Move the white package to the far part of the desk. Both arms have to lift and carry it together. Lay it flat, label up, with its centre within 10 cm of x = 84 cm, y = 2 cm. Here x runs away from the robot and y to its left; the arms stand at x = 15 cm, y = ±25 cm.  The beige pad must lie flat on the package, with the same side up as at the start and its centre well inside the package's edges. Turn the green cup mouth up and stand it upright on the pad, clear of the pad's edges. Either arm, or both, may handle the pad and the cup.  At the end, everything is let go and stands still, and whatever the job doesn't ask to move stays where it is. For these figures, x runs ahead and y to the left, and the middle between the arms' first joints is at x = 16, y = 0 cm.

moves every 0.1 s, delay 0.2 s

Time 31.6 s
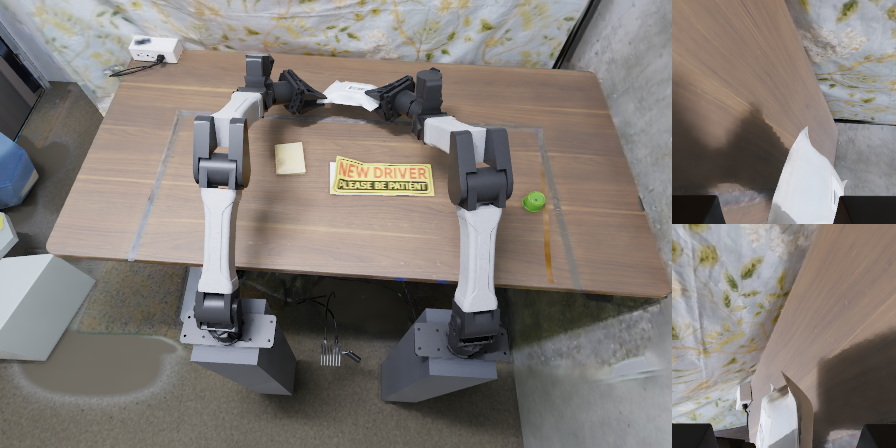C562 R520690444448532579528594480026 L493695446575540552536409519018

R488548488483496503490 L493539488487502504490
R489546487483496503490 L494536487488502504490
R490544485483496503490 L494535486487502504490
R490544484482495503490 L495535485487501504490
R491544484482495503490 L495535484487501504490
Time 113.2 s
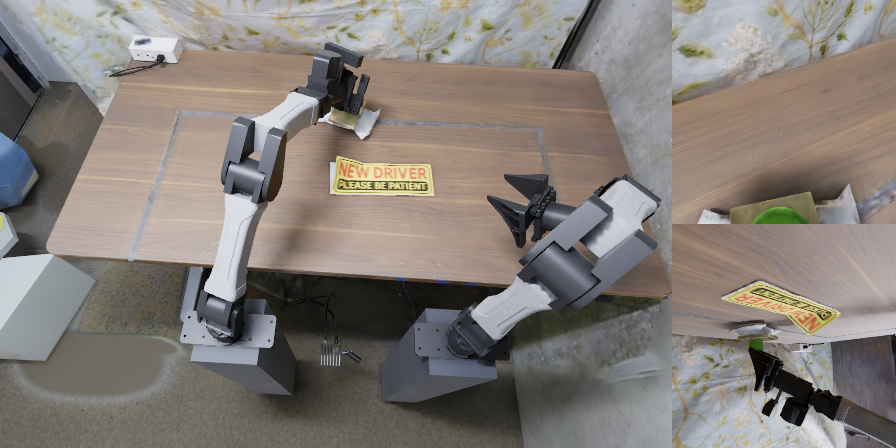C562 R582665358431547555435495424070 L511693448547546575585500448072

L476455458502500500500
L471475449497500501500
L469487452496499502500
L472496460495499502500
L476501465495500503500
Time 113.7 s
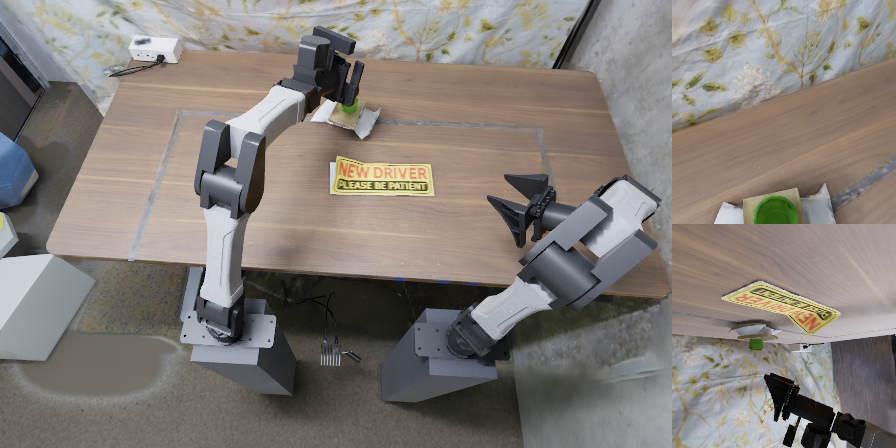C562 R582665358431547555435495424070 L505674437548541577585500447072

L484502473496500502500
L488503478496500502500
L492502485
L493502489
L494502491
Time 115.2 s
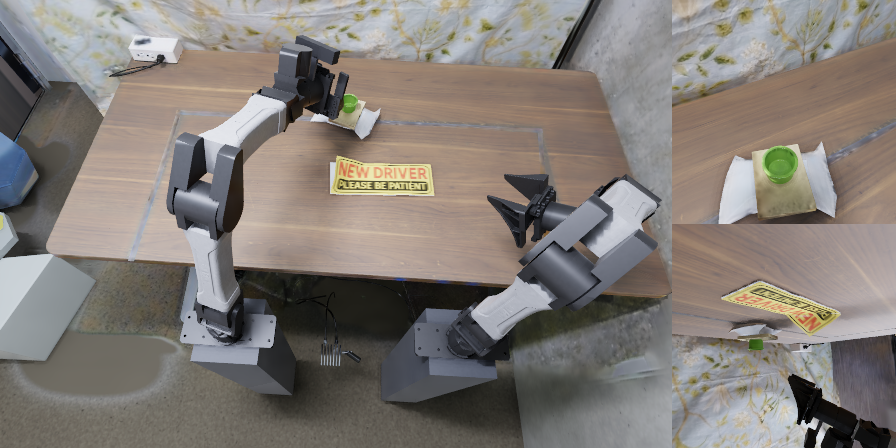C562 R582665358431547555435495424070 L497673425546547575585500448072

hold
hold
hold
hold
hold
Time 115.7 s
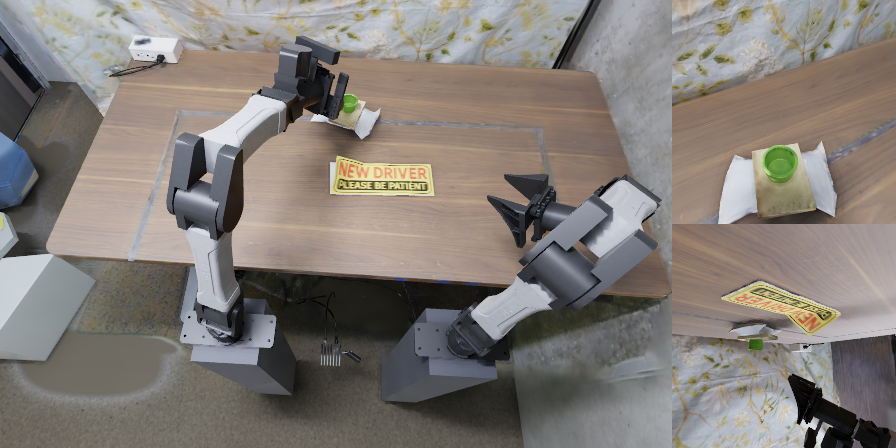C562 R582665358431547555435495424070 L497673425546547575585500448072

hold
hold
hold
hold
hold
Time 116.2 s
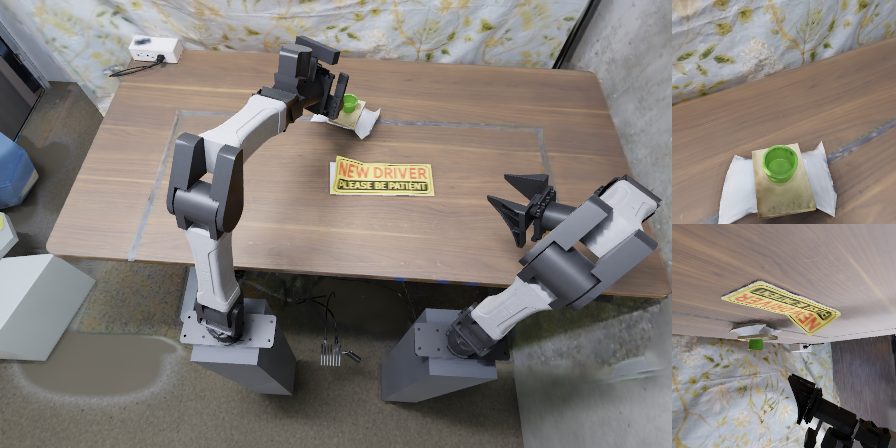C562 R582665358431547555435495424070 L497673425546547575585500448072

hold
hold
hold
hold
hold
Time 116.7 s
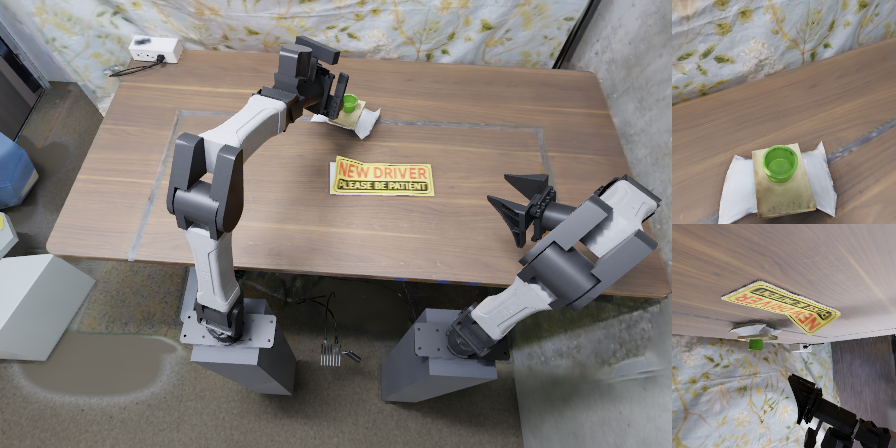C562 R582665358431547555435495424070 L497673425546547575585500448072

done
